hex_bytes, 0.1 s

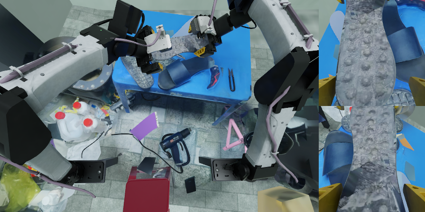R 137 469 391, -70 72 1, -26 -27 93, 80. L -6 473 344, 59 72 36, 21 29 -93, 94. Camera 609, 0 96 28, 100 -1 0

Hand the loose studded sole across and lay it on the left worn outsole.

8008008008008008009788307FF82F8057FC805000
